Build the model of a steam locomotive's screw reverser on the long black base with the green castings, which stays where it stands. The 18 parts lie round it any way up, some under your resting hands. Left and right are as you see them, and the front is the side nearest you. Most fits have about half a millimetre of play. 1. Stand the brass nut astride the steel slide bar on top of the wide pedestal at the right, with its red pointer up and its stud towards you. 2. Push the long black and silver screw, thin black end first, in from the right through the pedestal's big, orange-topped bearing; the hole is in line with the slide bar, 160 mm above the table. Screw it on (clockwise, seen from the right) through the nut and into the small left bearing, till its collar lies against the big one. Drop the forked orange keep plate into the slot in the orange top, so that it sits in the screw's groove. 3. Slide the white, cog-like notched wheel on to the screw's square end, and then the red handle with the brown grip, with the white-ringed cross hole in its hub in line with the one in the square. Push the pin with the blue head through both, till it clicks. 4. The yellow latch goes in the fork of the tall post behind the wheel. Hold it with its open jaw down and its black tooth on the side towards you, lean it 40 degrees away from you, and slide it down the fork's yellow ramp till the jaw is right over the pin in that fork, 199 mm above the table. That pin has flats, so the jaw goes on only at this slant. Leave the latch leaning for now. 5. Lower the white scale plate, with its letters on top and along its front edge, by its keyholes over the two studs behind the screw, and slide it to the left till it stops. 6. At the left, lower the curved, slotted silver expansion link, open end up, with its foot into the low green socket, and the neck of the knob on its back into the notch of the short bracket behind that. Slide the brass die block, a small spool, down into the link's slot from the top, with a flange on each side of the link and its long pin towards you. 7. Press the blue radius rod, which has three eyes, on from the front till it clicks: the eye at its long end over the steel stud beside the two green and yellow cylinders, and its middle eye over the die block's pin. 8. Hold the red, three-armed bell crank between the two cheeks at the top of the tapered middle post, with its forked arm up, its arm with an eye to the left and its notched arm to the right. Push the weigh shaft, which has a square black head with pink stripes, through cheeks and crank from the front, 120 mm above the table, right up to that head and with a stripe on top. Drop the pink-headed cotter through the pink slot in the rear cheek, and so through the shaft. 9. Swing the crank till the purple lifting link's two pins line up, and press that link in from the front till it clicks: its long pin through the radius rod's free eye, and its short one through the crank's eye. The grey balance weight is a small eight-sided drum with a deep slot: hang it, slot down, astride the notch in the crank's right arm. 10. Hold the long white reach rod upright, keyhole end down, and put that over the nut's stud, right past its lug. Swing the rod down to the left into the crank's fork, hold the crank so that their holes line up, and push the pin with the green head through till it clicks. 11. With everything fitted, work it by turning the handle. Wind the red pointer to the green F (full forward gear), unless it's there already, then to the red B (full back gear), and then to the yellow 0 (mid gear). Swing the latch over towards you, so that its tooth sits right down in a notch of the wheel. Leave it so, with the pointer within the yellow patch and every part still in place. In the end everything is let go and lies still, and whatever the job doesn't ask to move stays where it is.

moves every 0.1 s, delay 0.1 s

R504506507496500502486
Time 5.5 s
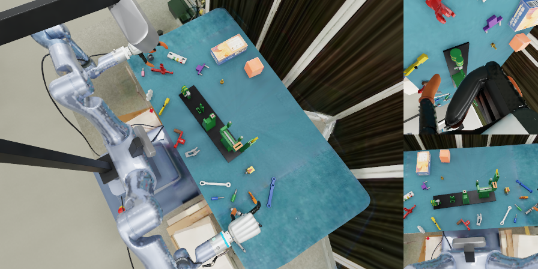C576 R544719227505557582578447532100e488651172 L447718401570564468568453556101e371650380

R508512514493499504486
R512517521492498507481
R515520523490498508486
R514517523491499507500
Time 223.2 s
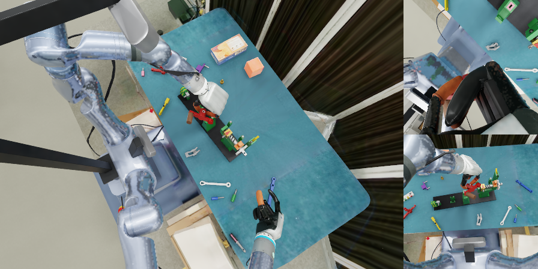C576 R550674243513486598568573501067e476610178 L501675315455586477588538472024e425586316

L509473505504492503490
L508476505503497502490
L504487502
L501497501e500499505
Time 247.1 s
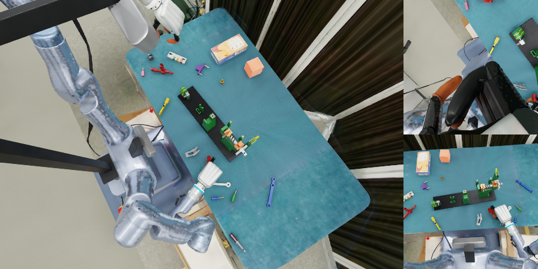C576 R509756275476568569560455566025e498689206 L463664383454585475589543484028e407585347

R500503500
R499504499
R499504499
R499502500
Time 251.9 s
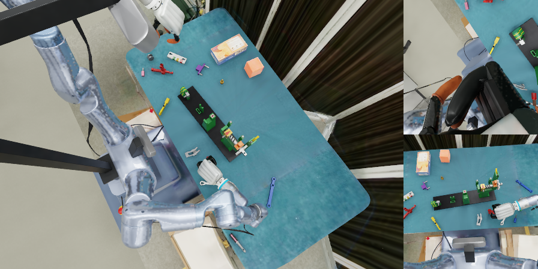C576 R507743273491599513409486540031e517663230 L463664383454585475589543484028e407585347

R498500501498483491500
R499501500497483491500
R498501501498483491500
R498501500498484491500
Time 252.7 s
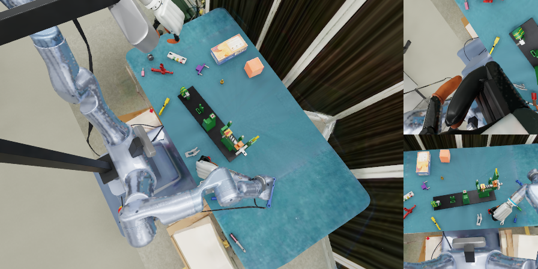C576 R506744274514599508401514494031e516653247 L463664383454585475589543484028e407585347

R498501500498483491500e494482519
R499501502498484490500
R499501501498484490500
R500501500498484491500
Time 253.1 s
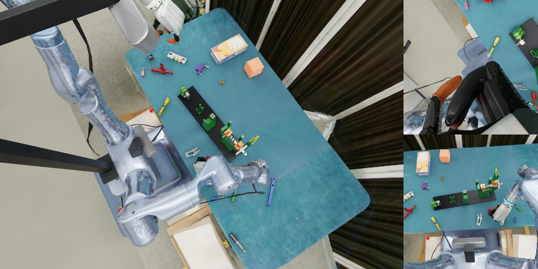C576 R506745274525596510408527470031e513647256 L463664383454585475589543484028e407585347

R500502500498484491500
R499503500498483490500
R498503500497483490500
R499503500498484490500
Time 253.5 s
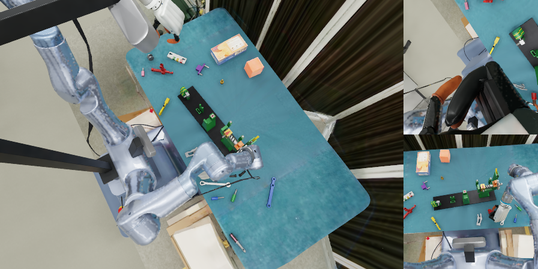C576 R506746274535592515423537449031e507641265 L463664383454585475589543484028e407585347

R500508501498485491500
R501512501498487493500
R500510500499492496500
R501508499499497498500
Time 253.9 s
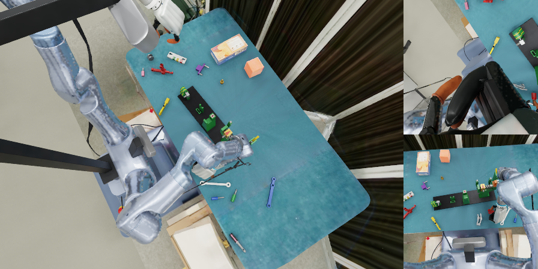C576 R506749275542588520439544435031e501639272 L463664383454585475589543484028e407585347

R502507500
R503507501
R503507500
R502507500
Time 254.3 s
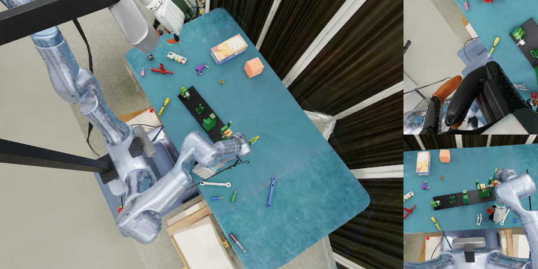C576 R507752275543588521440545433031e501641272 L463664383454585475589543484028e407585347

R502506500
R501505500
R500502499
hold
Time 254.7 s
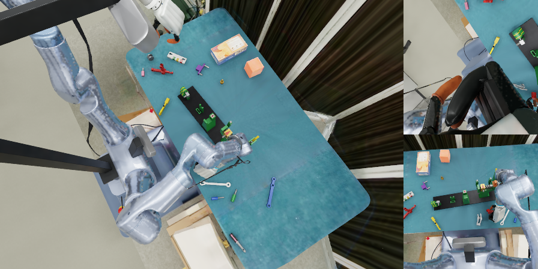C576 R508754276543588521440545433031e502644272 L463664383454585475589543484029e407585347

hold
hold
hold
hold
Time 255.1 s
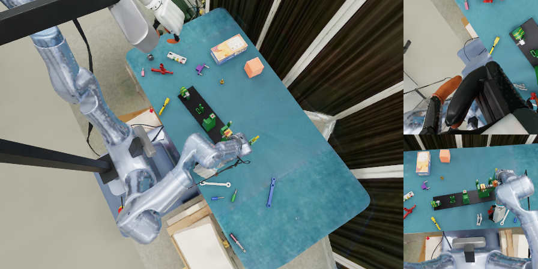C576 R508754276543588521440545433031e502644272 L463664383454585475589543484029e407585347

hold
R500503500
R502505501
R502505501
R502504501
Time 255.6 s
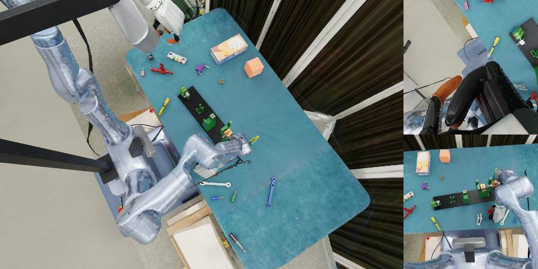C576 R508755276543588521440545433031e502645271 L463664383454585475589543484029e407585347

R502504501
R502504501
R501503500
hold
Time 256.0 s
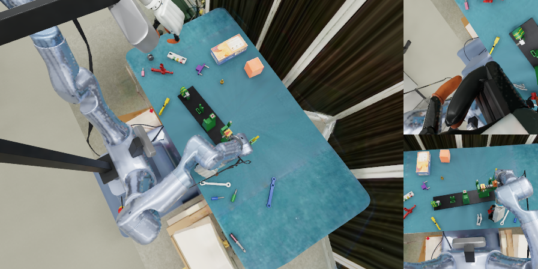C576 R509757276543588521440544433031e502647271 L463664383454585475589543484029e407585347

hold
hold
R500501501500499500492
R501502501500499500492
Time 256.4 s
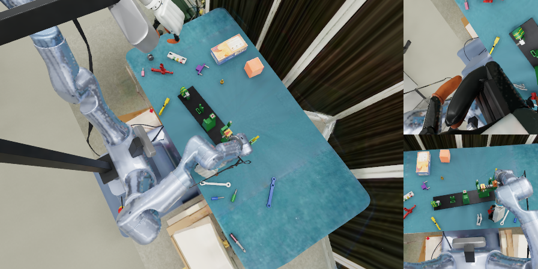C576 R509757276543588521440544433031e502648271 L463664383454585475589543484029e407585347

R501501500500500500472
R500500499500500500474
R500500499500500500481
R500500500500500500481
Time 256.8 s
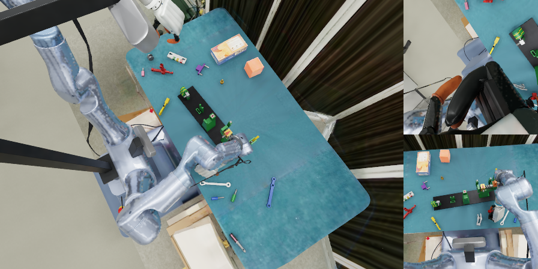C576 R509757276542588521441544433024e502648271 L463664383454585475589543484029e407585347

R501500500500500500481
hold
hold
hold
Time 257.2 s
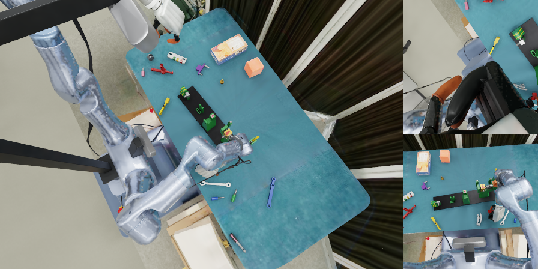C576 R509757276542588521441544433024e502647271 L463664383454585475589543484029e407585347

hold
R500489500
R500478499
R508467491500498498490
R515463481499496497490
R522463473498493494490
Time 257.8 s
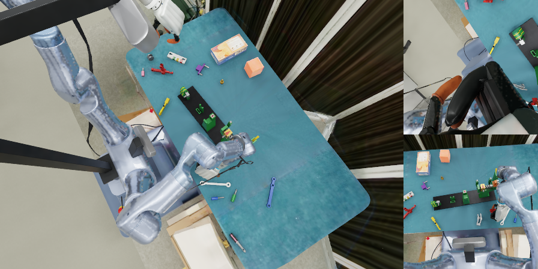C576 R511748273543588521442544431024e502639271 L463664383454585475589543484029e407585347

R523465469498491493490
R525466468498490492490
R526466468498490492490
R525466467497490492490e496467486
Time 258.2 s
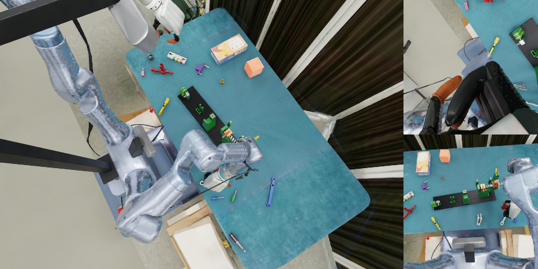C576 R520733260547585525457547423024e500625269 L463664383454585475589543484029e407585347

R525466467497490492490e496468483
R524467469498489493490
R525467468498489493490
R525466467498489492490
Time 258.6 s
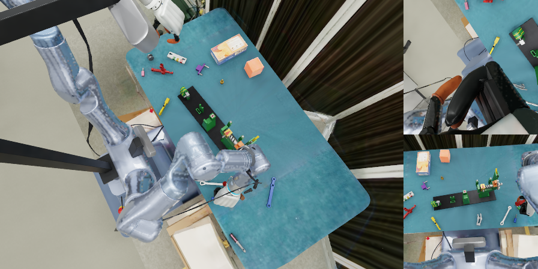C576 R530720246551581529474547416024e497613263 L463664383454585475589543484029e407585347

R525466467498490492490
R524467468498490492490
R524467467498490492490
R523468469498491493490e493479475
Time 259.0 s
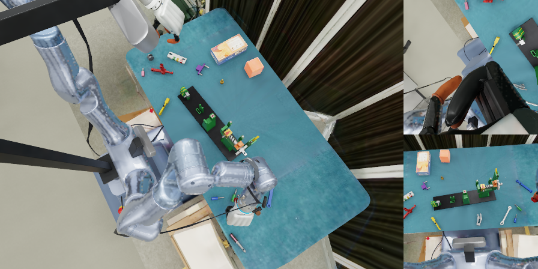C576 R540706231555576535493546411024e494603256 L463664383454585475589543484029e407585347

R522470471498492494490e495482474
R516478479500494497490
R513483484
R507491492
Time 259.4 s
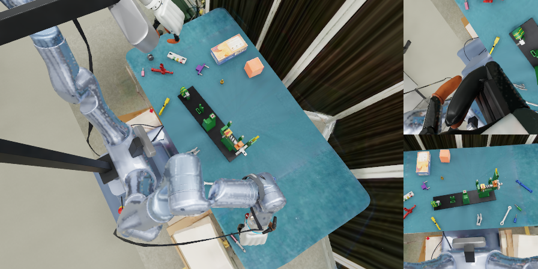C576 R547695220556573539505544410024e492597248 L463664383454585475589543484029e407585347

R501498497
hold
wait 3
R493492501501499499490
R485484501502498499490
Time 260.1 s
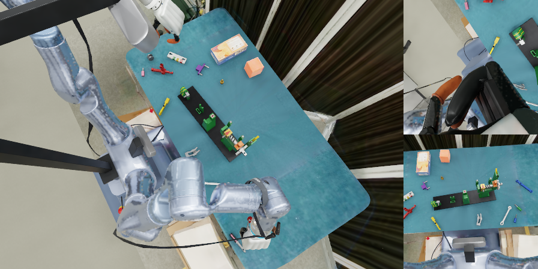C576 R548693219556573539505544410024e491595245 L463664383454585475589543484029e407585347

R481480502507495498490
R480479504512492497490
R483483506515490496490
R486487508516490495490
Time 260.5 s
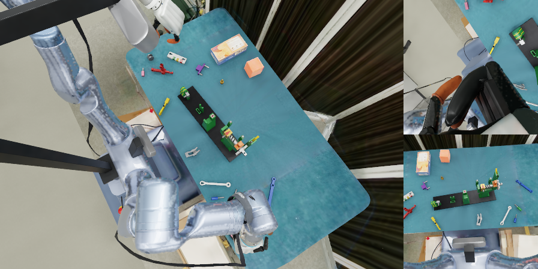C576 R540685220554566552514554417024e480587233 L463664383454585475589543484029e407585347

R488491510515490495490
R490493512515489496490
R492496514516489496490e483503467
R494498514516491496490
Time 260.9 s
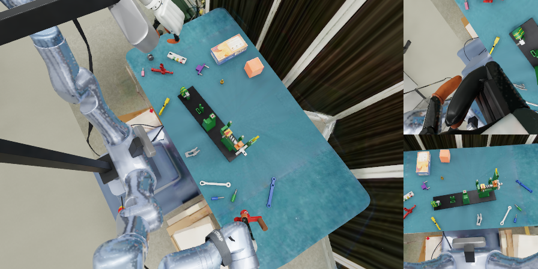C576 R534682224548549573530569434024e469584214 L463664383454585475589543484029e407585347

R497500516516492496490
R499501516516493496490
R500505517516493496490
R503507517516493496490
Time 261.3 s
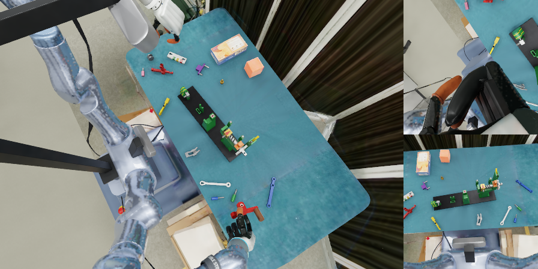C576 R532682230537529588542579457024e467586208 L463664383454585475589543484029e407585347

R505510519516492497490
R506512520516492497490
R509514521516492497490
R511517521516493497490
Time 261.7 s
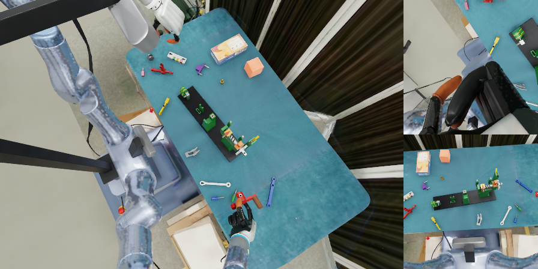C576 R533687238523506597552584482024e474592198 L463664383454585475589543484029e407585347

R512520522516493497490
R513522524516492497490
R509513515510496498490
R509513515509496499490
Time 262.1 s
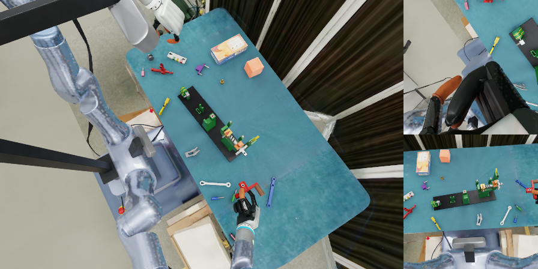C576 R538695247512485598556582506024e486607186 L463664383454585475589543484029e407585347

R513519519511493497490
R509517518510494498490e515548482
R509517518509494499490e513550486
R513522519510492497490
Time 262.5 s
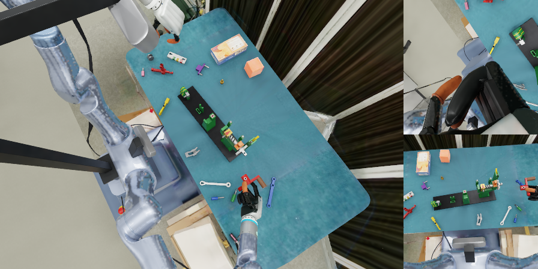C576 R542702253504472596558579521024e493624180 L463664383454585475589543484029e407585347

R511522520510493498490
R511521522509494499490
R514523521508495498490e514556513
R513524522508495498490e512559519
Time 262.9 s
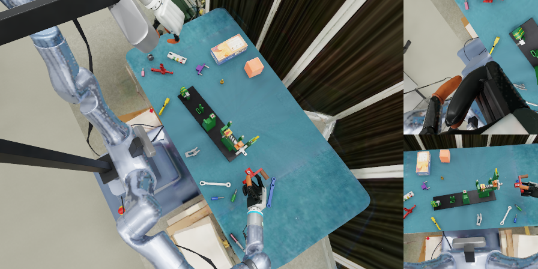C576 R548711260494460591558573536024e500645181 L463664383454585475589543484029e407585347

R506515514505496499490
R505511514503498500490
R509513513
R507514514
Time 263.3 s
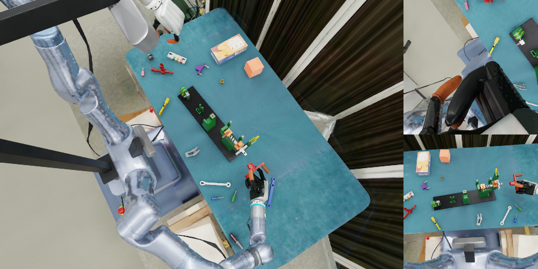C576 R552718266490454589558570542024e503660187 L463664383454585475589543484029e407585347

R505512511
R504510509e502519513
R500506508e498515507
R497502507
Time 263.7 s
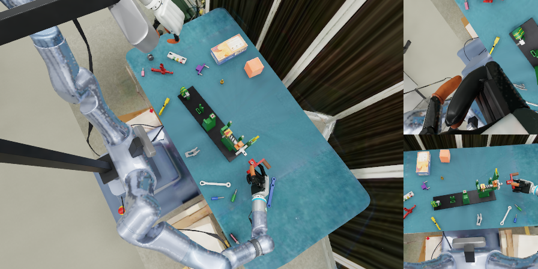C576 R555723271490454588557570543024e505666192 L463664383454585475589543484029e407585347

R498502506
R498502506
R497502506
R497502506
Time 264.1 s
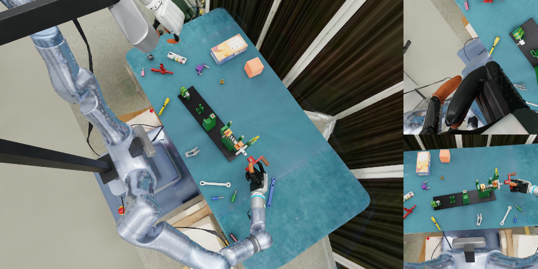C576 R554723274490454588558569543024e505668192 L463664383454585475589543484029e407585347

R498502503e497507501
Re497507501
hold
hold
